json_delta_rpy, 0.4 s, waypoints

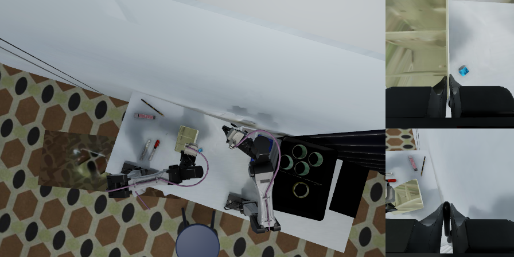R 351 -42 400, 35 89 -29, 93 -30 22, 10. L 217 65 120, 79 -6 -61, -2 -100 6, 2. Camera 251 63 1471, 6 2 -100, 28 -96 -1

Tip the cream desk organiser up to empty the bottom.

{"right": {"position": {"x": -0.1, "y": 0.2, "z": 0.1}, "rotation": {"roll": 0.0, "pitch": 0.0, "yaw": 0.1}, "grip": 0.00}, "left": {"position": {"x": 16.9, "y": 21.8, "z": 1.6}, "rotation": {"roll": 4.0, "pitch": -7.9, "yaw": 0.7}, "grip": 0.00}}
